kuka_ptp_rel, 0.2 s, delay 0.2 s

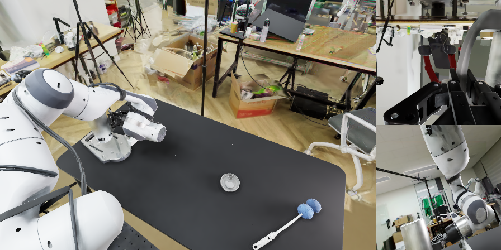R joints 71 62 -42 -110 141 86 -143, 476 523 167, -2 99 -17, -100 -2 0, 12. Camera 41 -272 901, 58 42 -70, 59 -81 0

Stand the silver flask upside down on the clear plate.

PTP_REL {A1 -0.23, A2 0.99, A3 0.24, A4 0.65, A5 0.50, A6 -0.19, A7 -0.15}
GRIP(0.0)
